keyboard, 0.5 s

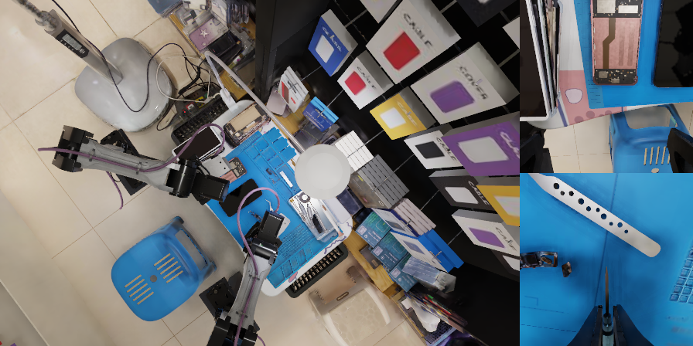R 15 1153 -145, 4 100 6, 76 0 -65, 6. L -168 1037 34, 6 100 5, 58 1 -82, 80. Camera 1195, 0 100 5, 100 0 0

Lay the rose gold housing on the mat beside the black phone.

R> f21 s1 x5 L> a1 r1
